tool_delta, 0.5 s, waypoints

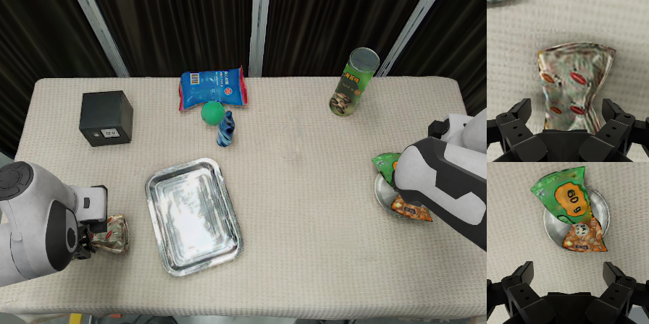R 376 739 244, 0 100 1, 97 0 -23, 85. L -343 850 185, 1 100 -1, 13 -1 -99, 85. Camera 891, 1 92 39, 100 -1 0

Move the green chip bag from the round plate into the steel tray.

R535518538499500469500 L499500416501499501499
